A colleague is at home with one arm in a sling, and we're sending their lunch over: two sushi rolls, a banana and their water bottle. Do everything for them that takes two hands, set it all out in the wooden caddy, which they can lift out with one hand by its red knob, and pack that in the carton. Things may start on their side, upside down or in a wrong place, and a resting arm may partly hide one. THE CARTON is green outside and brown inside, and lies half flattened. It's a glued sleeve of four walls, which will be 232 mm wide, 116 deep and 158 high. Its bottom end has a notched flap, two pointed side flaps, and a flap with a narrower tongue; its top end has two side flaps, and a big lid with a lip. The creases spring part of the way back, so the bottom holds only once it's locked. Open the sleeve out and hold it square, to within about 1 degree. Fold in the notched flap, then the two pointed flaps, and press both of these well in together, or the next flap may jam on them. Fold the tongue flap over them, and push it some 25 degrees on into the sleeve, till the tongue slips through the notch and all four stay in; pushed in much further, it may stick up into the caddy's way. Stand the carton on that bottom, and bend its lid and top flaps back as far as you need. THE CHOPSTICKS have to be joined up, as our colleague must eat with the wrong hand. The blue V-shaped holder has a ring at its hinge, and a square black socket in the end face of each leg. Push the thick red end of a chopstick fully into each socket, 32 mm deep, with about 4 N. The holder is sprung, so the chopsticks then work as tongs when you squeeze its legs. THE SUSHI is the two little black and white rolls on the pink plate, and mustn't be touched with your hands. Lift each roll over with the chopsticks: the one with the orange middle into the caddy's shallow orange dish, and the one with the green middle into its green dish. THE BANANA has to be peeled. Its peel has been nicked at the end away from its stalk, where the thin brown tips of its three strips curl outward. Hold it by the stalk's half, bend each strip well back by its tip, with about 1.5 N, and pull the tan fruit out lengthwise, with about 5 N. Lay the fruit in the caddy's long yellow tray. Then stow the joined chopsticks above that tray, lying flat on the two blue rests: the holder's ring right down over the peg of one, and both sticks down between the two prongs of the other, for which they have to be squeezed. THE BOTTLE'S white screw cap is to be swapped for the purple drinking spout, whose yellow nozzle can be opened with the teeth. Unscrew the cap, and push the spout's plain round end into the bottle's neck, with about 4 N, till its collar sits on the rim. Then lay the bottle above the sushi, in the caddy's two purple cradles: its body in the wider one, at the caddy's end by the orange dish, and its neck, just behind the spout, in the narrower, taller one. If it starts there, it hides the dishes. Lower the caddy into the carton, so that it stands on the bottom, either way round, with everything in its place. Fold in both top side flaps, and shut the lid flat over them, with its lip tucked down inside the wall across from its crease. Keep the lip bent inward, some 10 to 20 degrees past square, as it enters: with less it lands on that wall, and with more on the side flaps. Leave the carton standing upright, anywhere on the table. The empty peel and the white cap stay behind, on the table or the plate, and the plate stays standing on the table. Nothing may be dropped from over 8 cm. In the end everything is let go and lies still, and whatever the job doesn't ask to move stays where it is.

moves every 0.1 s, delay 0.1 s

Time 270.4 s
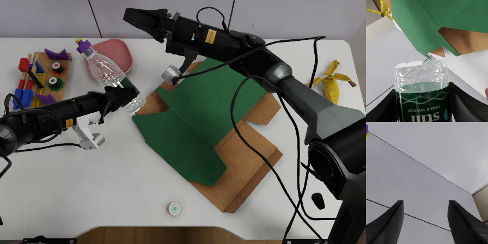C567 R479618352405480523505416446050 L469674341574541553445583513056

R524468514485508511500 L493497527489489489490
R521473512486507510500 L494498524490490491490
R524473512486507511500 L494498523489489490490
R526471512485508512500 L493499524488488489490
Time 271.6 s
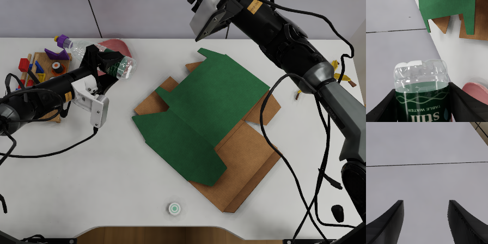C567 R500593362424463553531407480050 L463671359564540566477592467056

R531484510485506514500 L499502514488488490490
R537484511482507517500 L497503516486484489490
R540484512481507518500 L495503517485483489490
R541487511481507518500 L493504517485482489490
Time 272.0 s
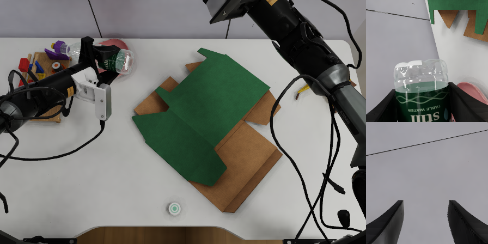C567 R512586366435461565546412493050 L462671363556543571495587451056

R540490511482507519500 L492504517486481489490
R540494511482507519500 L491505517487481490490
R540497511482507519500 L490505517487480491490
R540501510481507519500 L487506518487479491490
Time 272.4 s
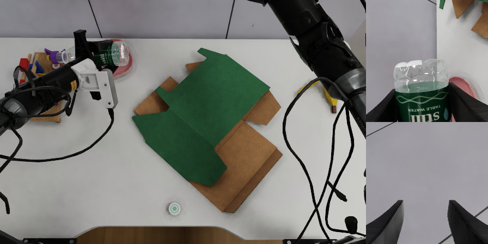C567 R523583369447462576561421503050 L459672368546548575514579441056

R539503509482507519500 L485506518488479492490
R538506508482507519500 L483507518489478492490
R537509507482507519500 L482507518490478493490
R536512507482506519500 L480507518490478494490
